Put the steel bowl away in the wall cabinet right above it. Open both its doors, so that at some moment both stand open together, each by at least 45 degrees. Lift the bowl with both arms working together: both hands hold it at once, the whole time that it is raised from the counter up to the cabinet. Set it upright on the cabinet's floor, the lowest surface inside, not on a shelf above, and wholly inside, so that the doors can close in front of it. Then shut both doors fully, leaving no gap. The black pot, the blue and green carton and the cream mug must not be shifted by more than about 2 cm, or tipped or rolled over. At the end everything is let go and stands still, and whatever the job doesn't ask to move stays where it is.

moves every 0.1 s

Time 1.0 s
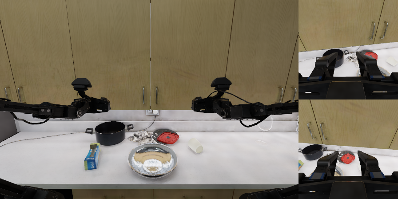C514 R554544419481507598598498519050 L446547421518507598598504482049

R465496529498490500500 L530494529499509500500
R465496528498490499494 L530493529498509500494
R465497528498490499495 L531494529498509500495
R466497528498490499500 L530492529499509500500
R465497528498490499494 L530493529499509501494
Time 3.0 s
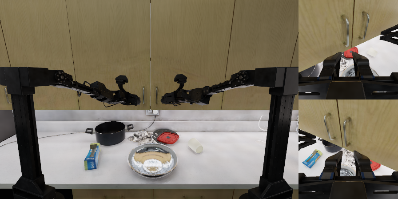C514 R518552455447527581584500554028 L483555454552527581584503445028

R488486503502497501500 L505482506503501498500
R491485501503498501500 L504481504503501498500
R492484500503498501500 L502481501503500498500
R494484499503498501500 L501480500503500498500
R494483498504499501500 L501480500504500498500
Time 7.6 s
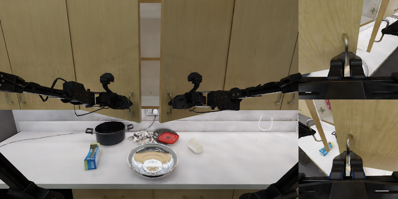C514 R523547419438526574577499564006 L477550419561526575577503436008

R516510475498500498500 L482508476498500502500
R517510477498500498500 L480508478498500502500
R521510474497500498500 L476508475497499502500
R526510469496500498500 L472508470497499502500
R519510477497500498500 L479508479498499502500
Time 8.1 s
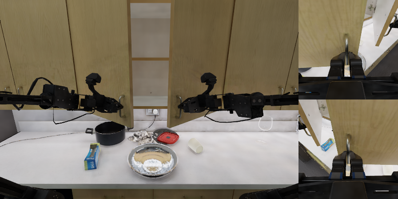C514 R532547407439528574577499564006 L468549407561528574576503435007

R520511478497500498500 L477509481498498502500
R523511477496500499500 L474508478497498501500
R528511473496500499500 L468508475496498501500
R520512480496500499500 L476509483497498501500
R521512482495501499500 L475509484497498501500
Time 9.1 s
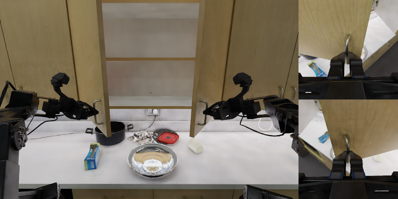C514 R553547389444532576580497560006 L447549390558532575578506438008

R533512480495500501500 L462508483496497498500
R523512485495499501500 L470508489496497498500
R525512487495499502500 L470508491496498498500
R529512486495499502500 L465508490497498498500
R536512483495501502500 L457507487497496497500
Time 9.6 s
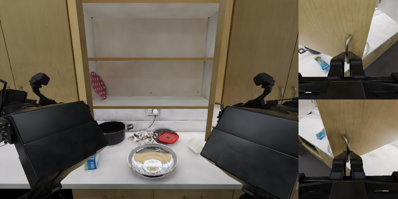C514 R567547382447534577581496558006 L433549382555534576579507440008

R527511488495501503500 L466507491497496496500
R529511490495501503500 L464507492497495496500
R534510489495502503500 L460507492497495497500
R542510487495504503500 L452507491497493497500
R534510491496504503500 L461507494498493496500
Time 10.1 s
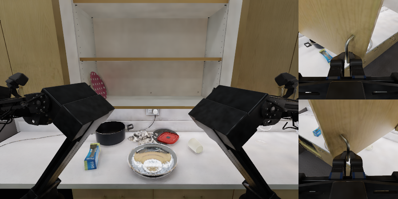C514 R580548377450537578584497555005 L420550377552537577582506443008

R533509493497504503500 L459506496498492496500
R537509494497505503500 L456506496499492497500
R543508493498506503500 L451506496499491497500
R538508495498506503500 L459506498500491497500
R533508497499506504500 L464506500500493497500
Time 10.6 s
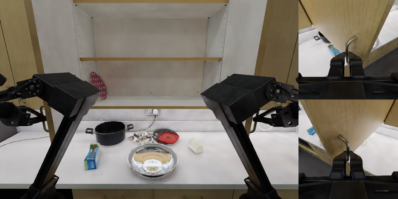C514 R593548374455539580587498550005 L405550375544538581587505451008

R528508498499505503500 L470506501500495497500
R527508499499504503500 L472506502501495497500
R524507500499504503500 L474506502501495497500
R522507500499504504500 L478505502501496497500
R518507501499504504500 L481506503501497497500
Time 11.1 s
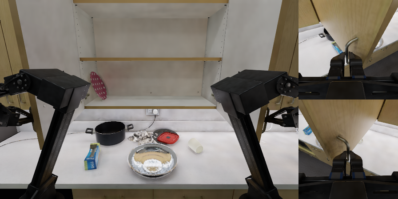C514 R601548373459540582589498546005 L397550374540539583589504455008

R516507501500503503500 L484505503501498498500
R515507501500503503500 L485505503501497498500
R515507501500503503500 L485505502501497498500
R515507501500503504500 L485506502501498498500
R512507501500502503500 L488505503502498497500
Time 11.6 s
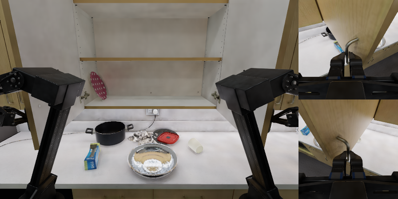C514 R605548373461540583590498544005 L393550374538539584590504457008

R509507501500502503517 L491505503501498497515
R507506501500501503517 L493506502501499497515
R505506501500500504511 L494505502501499497510
R504505501500500503500 L496504502501500497500
R503505501500500503500 L496504502501500497500
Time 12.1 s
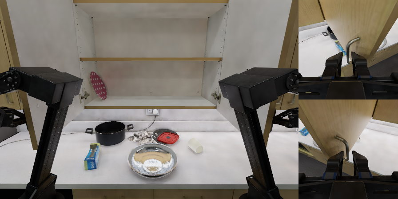C514 R606549373461540583591500542021 L391551375538539584591503458021

R502504501 L497503501
R501503500 L498502501
hold
hold
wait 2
R504502489498504500500 L496502489498496501500
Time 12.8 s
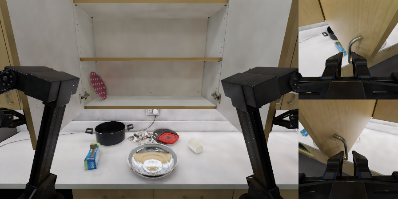C514 R607550373461539583591501542021 L391552375538538584591502458021

R509504479496507499500 L492504478496493502500
R511509468492510497500 L491509467492490503500
R509514462489511496500 L494513461489489503500
R505513465489509496500 L496514465489491503500
R494518470487505496505 L508520470487495503500
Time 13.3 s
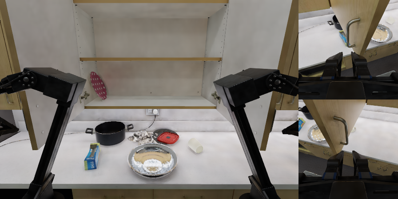C514 R610555360473551582595501530022 L387556362525550583595503469022

R483524474485501496505 L519525475485499503500
R480525478486500496500 L522525479486500503500
R476524483487499496500 L526525484487500503507
R472524487488499497500 L530526487488501503507
R468525489488499497500 L534527489488501503500
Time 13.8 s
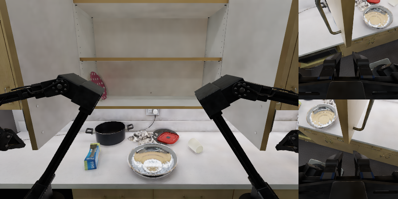C514 R599565353476568570595501532026 L398566355523566571594503467028

R477519492492499498500 L524520492492500501500
R476518496494496498507 L525519496494504500505
R470519499494492498507 L531520499494508501505
R465520501493489498500 L536522501493510501500
R463519503494486499505 L539521503494513501500
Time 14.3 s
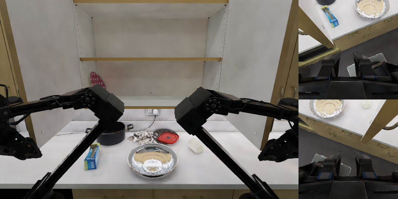C514 R586573353473575560591500542033 L411573354526574562590504457032

R463519504495485499505 L540521504495515500500
R467517504495486500500 L535518504495514499500
R468516507497490500500 L534518508497510499508
R467517510498493501500 L534519511498507498508
R466518513499494501500 L535520514499506498500
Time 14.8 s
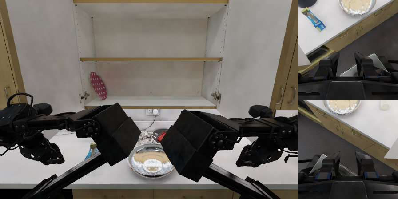C514 R571580357464578551583501556037 L426581357535577553582503442040

R476513509499495501500 L525515509499505498500
R480511516500498502507 L521513515500502497500
R481511525500503504507 L519513524500498495500
R475512530501501505500 L525514530500499494500
R481509522501500504500 L518511522500500495500
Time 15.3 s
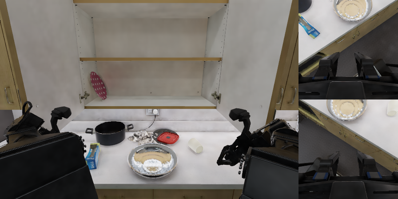C514 R561585365459576551580503559043 L436585366540575553580500440040

R486509524500503505500 L516511523500498495505
R487511530499506506500 L514512528499494493505
R481513534500505507500 L520514533500496492500
R486510524500503505500 L514513523499497495500
R488512524499505506500 L513515522499495494500
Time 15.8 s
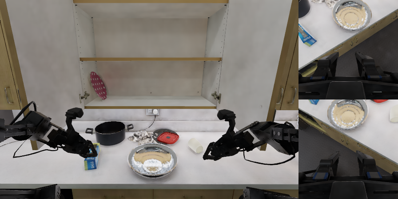C514 R554588377455571554583509556043 L444589379544570556582494443044

R488514528499507508500 L515518525499493493500
R483518532499507508500 L519521529498493491500
R488514523499505506500 L514516519498495494500
R490516521499508507505 L513518518498491493500
R490519524499512509505 L515522521498488491500
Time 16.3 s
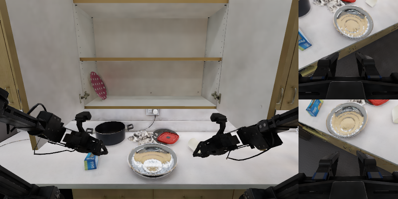C514 R548595389452566559585519548046 L451595390546565560586484451044

R489520522498512509500 L516524519497489491500
R489521519497514510500 L514523515497487490500
R494516513497512508500 L508518510497488493500
R493518512497513509500 L509520509497487491500
R496514509498510506500 L507516507497489493500
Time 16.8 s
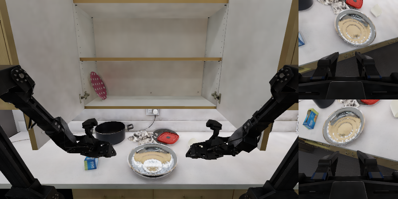C514 R545602396455562564589529534048 L456603397544562566590475464044

R493517511498513509500 L509520509497486491505
R492520514499516511500 L511523511497484489505
R491524515499519513500 L513526512498481487500
R492524516499520513500 L511526513499480487500
R494523515500520513500 L510525513500480487500
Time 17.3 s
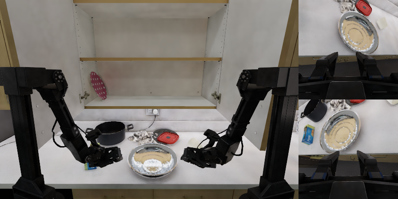C514 R541613403463557574588546509048 L462614403535558574590457491049

R495522516501520512500 L510523514501480488500
R494520517502519512500 L510521514502481488500
R493519516502519513500 L510521513502481488500
R496511511503512509500 L506512509502488492500
R496509509503510507500 L507510507502490493500
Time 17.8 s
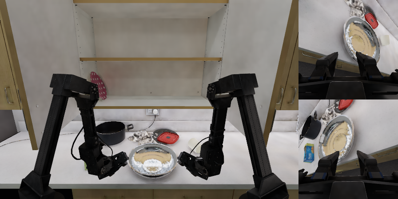C514 R540623408475551582579560487048 L465624409523553582582444514049

R497509509503511508500 L506510507502489492500
R494510509503510508500 L508511506503490492500
R495505506502506506500 L506506503502494495500
R497503505502505505500 L505503503502495496500
R497502505502505505500 L504504503502495495500
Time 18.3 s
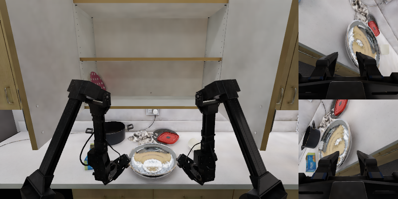C514 R540628410482549585571567477048 L467629411515550585574437524049

R496503505502505505500 L505504503502495495500
R496503505503505505500 L504504503502496496500
R496503504503505504500 L505503502502496496500
R496502505503505504500 L505503503502496495500
R496500504502503504500 L504501502502497496500
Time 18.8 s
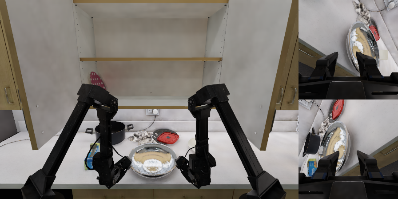C514 R539631411487547588565570473048 L467632412511549587568433529049

R496497503502501503500 L503498501
R497496502 L503497500
R497495502 L503496500
R497495502 L503496500
R497495501 L502496499
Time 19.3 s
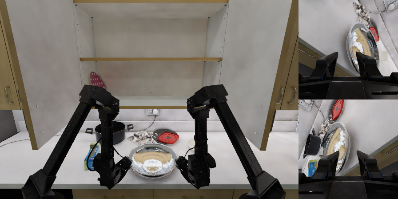C514 R539631412488546588564572472048 L468633412510548587567432530049

R497495501 L503496500
R497496501 L502497500
R498496501 L501497500
R498496501 L501497500
R500498500 L500498500
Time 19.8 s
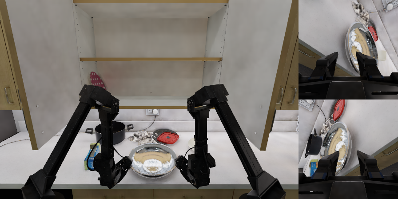C514 R539631412487545588563572473048 L469632413511547588566431528049

hold
hold
L498500499
L498500499
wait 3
R499506511 L501506511
R499513521 L502511522
R500520531 L502517533
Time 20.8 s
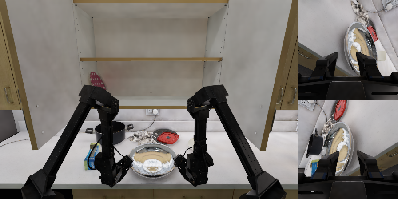C514 R537631415485544589563574474048 L469632415512547588566430528049

R502525535 L502521539
R501521528 L502518531
R501519525 L502517529
R500519526 L504518529
R500518525499500499493 L502516527499500501491
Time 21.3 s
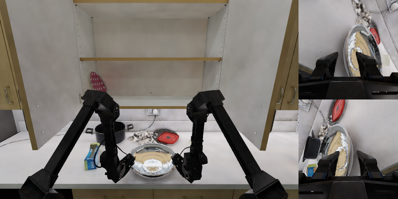C514 R537639429486544589562573474046 L470640429512547587566431529047

R501516521499500499493 L502513524500500501491
R502510513499500499460 L501509516500500501460
R503507507499500498460 L500507509500500501460
R503505503499500498473 L501504505500500500473
R501504502500500499492 L502502504500500500489
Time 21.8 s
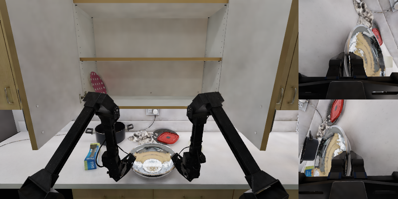C514 R537641433486545588563573473009 L470642433511548587567431529011

R501504502500500499492 L501501505501500500489
R501503502500500499492 L502502505501500500489
R501490501 L501488503
R501477498 L500476500
R499455494 L499454495
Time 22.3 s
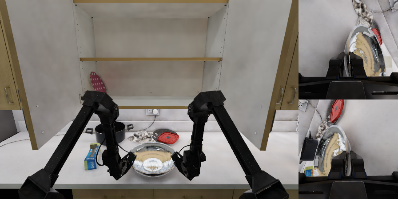C514 R537638433487546588564572472009 L471639433511548587567432529011

R497438491 L498436492
R494431484 L495430484
R493431478 L494431479
R492433474 L492432475
R493434473 L492433474
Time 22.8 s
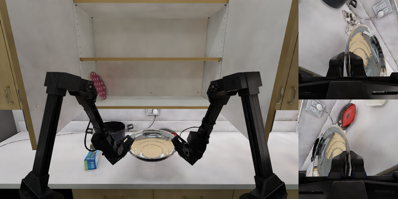C514 R535609425487545588564572473009 L469610426511548587568432528011

R493433478 L494432479
R494433483 L495432484
R496433489 L496431490
R497433493499501503493 L497431494500499497490
R497430497500501504493 L497428499500498496490
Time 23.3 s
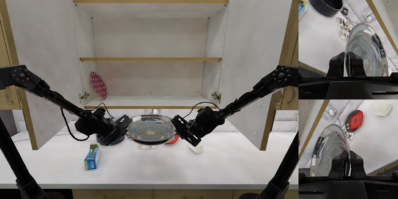C514 R534584419488546588567569473008 L468585420512549587571435527010

R498428500500502505493 L498425501501497494490
R498430510500502505493 L498427511501497494490
R498433519500502505493 L498431520500496494490
R498441536500502506494 L498438538501497494491
R499448549501502505494 L498445550501497494491
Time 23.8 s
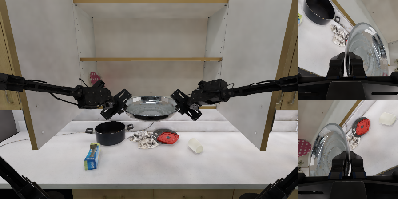C514 R534554425488547588567569473007 L468555427512549586570434527010

R500468538501502505494 L498466539501497495490
R499484520501502504494 L497481522501497495491
R500492509501502504493 L497490510502498496490
R501493507501502503493 L498491507502498497490
R501494506501501503493 L498492507502498497490
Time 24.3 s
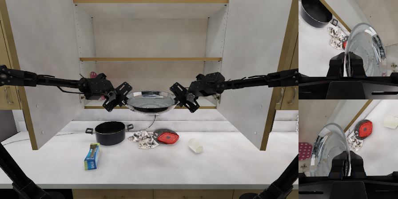C514 R534550431488547588566570472008 L468550433512549586569433528010

R501494506501501503493 L498492507502498497490
R501495505 L498494505501499497490
R501496503 L498496503
R501498502 L499498502
R502499501 L499498501
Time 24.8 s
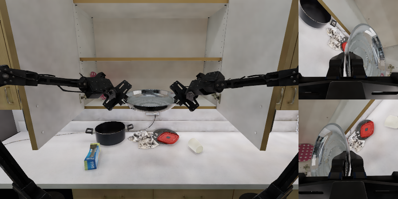C514 R533548432487546588564571472008 L468548434512548587567431528011

hold
hold
hold
R502500500
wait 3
R501500511 L500500511
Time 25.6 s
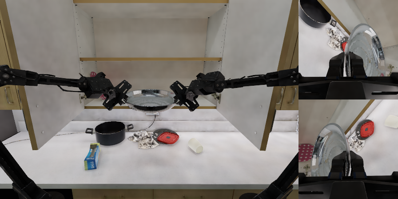C514 R533548433487546588564572472008 L468548435512548587567431528011

R501501522 L499501522
R501501534 L499501534
R501501540 L499501539
R500500538 L499500538
R500500539 L499502539
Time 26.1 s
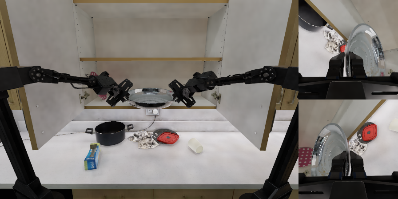C514 R534549447487546588564571472008 L468549449513548587567431528011

R500501540 L499501540
R500500540 L499501540
R499500541 L498500541
R499499542 L498500542
R499499541 L498500541
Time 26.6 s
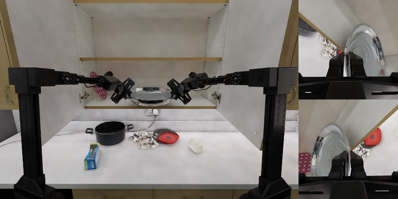C514 R534550465487547588564571471008 L468550467513548587567431529011

R499499540 L498500540
R499499540 L498500541
R499498539 L498499539
R499499539 L498501539
R498499538 L498502539
